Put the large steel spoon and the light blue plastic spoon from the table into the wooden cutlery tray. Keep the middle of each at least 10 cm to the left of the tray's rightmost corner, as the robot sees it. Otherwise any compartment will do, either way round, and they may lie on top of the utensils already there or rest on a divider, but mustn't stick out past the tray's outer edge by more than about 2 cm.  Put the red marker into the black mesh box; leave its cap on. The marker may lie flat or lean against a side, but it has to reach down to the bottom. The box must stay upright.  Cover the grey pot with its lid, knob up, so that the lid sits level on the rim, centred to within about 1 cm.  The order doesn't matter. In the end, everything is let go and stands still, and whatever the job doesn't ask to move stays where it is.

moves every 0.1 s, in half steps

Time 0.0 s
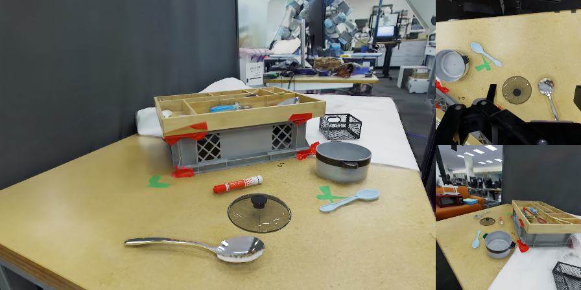C520 R543478342516598493446503416088e645399309

R486522498500498500460
R472542498501496501460
R446580496502492504460
R425608495503488506462
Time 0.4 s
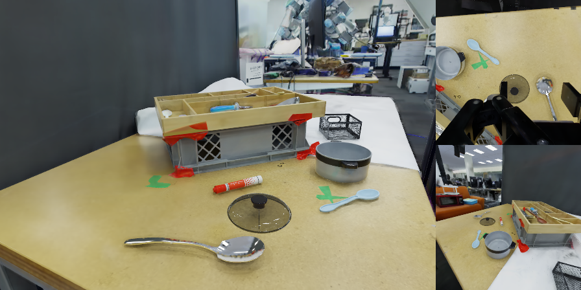C520 R539484341515599493448502415060e641399310

R409632494504484507472
R401644494506480508483
R398648495505476510493
R397648496503474511500
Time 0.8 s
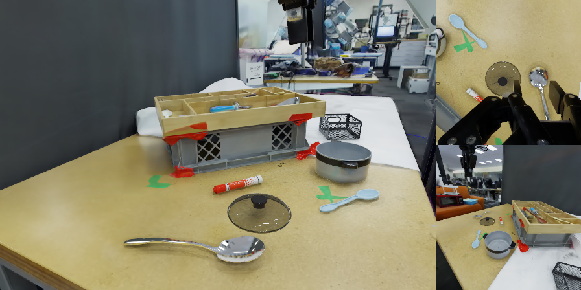C520 R525505340511599496455502411038e629402316

R397644496505472513500
R395642497505472513500
R391642496503472514500
R387640495502472513500
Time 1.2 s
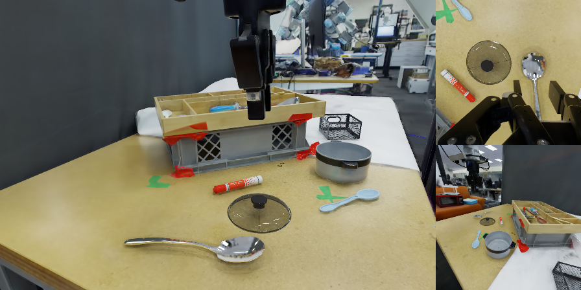C520 R512527339506600499467501406038e615409322

R382640496500474511500
R380642497500476511500
R385632499500480508500
R391622502502486507500
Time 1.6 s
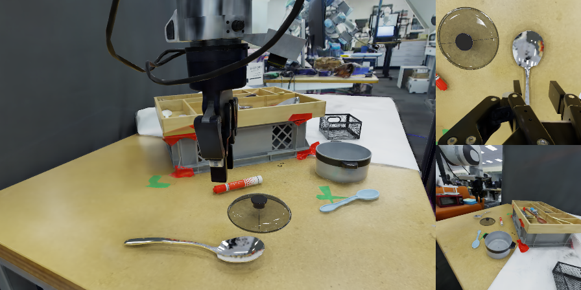C520 R499548337502600499476500403038e600420328

R408596504502490504500
R422572507502494504500
R442542509504496504500
R459518511504496504500
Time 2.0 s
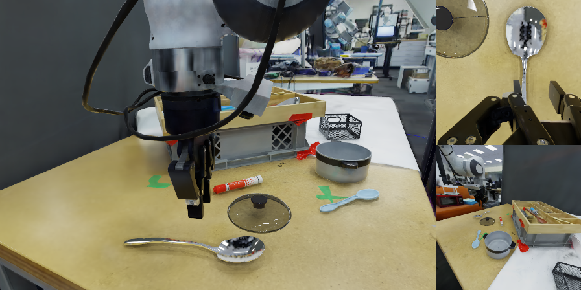C520 R491560336501600498478499402038e591430330

R471502511504496504500
R478496509504496504500
R482494510
R486496509
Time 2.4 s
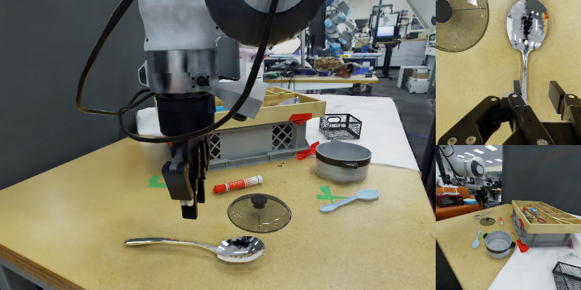C520 R489559336500600499479499402038e590432330

R487498507
R493502504
R494504503
R499504501
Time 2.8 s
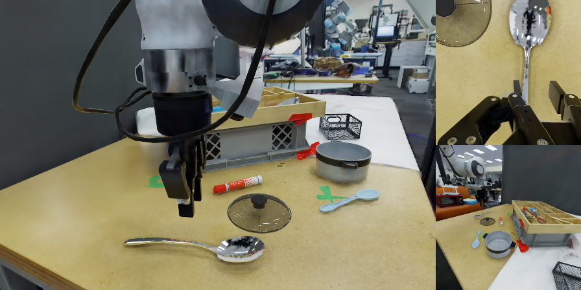C520 R488559337499600500480500402038e590432329

hold
hold
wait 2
R503516500
R504536501500502500500
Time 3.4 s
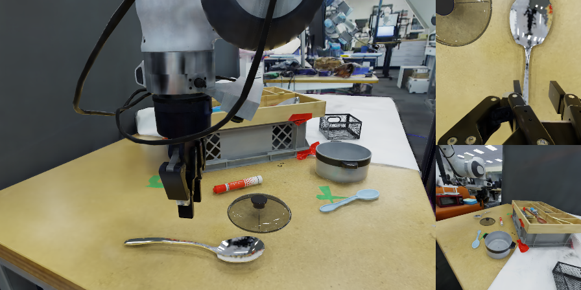C520 R488560337499600500480500402038e589433330

R506566500
R508590500499504499500
R507598498
R501594499
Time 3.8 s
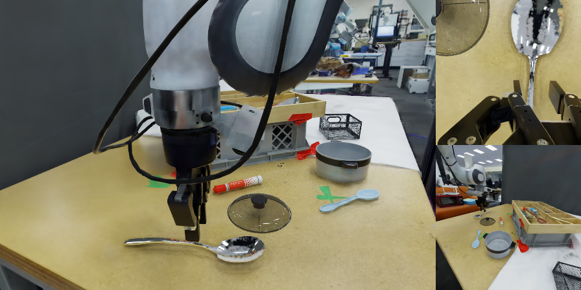C520 R490572337500600500480500402038e586438331

R496562499
R493532499
R493508499
R494494500
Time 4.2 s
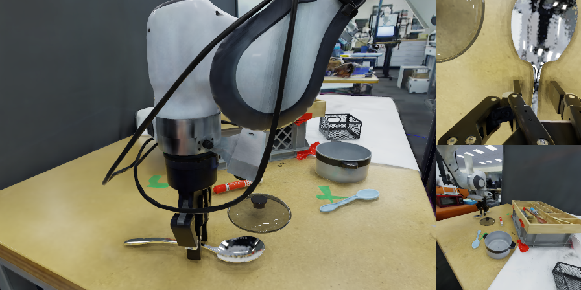C520 R489579337500600499481499402038e584443331

R497492500
R500494500
R501500499
R504504498
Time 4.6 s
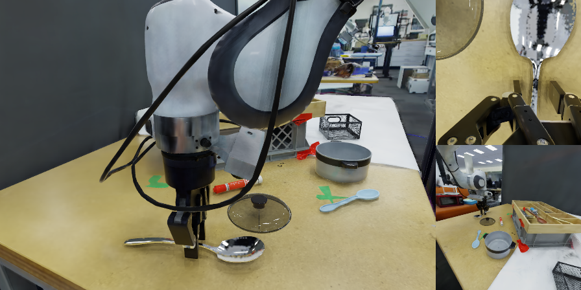C520 R489578337499600500479499402038e584443331

R504506498501502499462
R503508500501502499462
R503508500500502500464
R503508500500502500474
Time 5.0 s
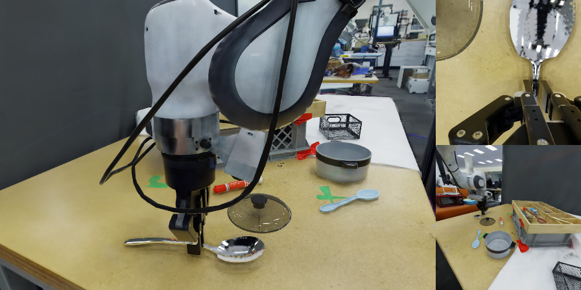C520 R489579337499600500479500402011e584443331

R503506500500502500484
R503506500500502500493
R503506500500502500493
R503506500500502500493
R503506500
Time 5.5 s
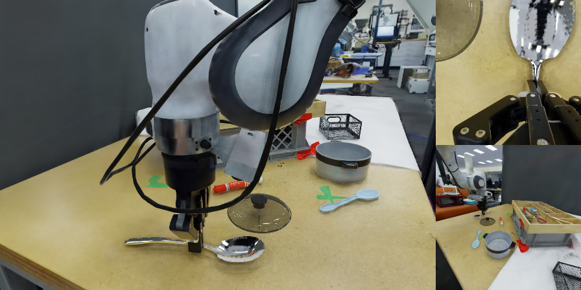C520 R489579337499600500479500402006e584443331

R503506500
R503506500
R503506500
R501506499
R501506499
R503480500
R503454503
R508410515
R511366527
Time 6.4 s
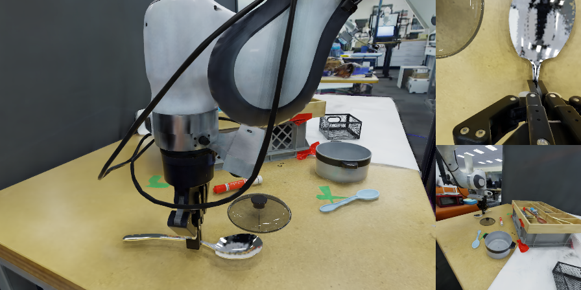C520 R487576339498600501478500402006e585441331

R526332554499496499493
R543318571498490496493
R561330593496482493493
R573350607494476495493
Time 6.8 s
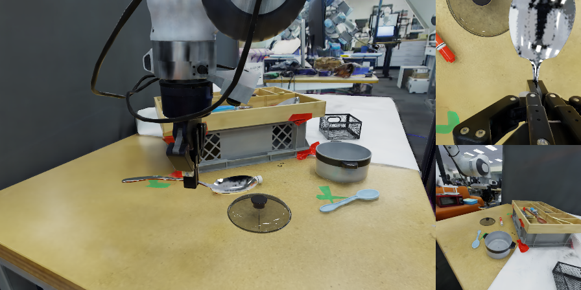C520 R488554352497600504480503402006e592431333

R577378617493470493493
R579398624491466495493
R576410624491464495493
R572414622491462495493
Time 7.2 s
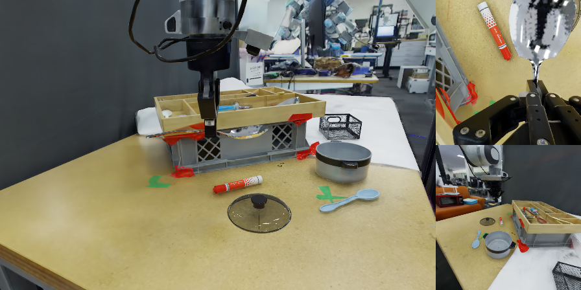C520 R497541376498600504494504400006e601425340

R566414623491462495493
R559410621491460497494
R552410623491462497493
R550410624490462499494
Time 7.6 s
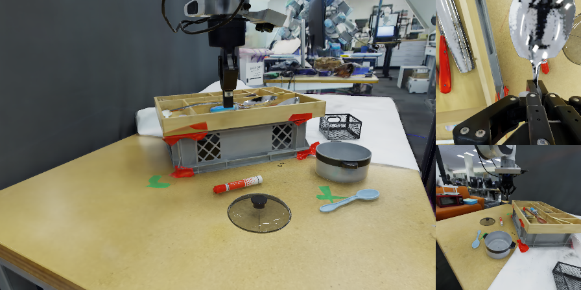C520 R506532399499600504510504401006e607423346

R548420627490466499493
R545434630490468499493
R536474619489474500493
R526512607489480500493
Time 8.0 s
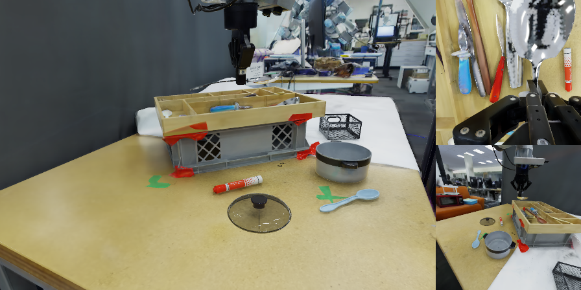C520 R515525421500600505522505402006e610425352

R515560577489486500493
R504590554489488500493
R495590528490490502494
R485576516493492504494
